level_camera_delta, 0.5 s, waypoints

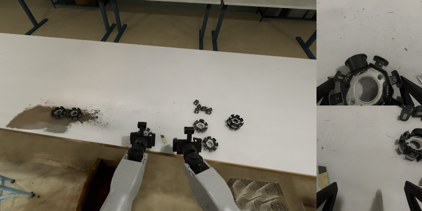R 134 751 346, 0 62 79, 100 1 0, 89. L -81 796 399, 8 62 78, 100 -1 -9, 84. Base. Head 0 53. Camera 836, 0 80 60, 100 1 0

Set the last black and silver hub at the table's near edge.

R500500500500500500501 L500520500500500500506
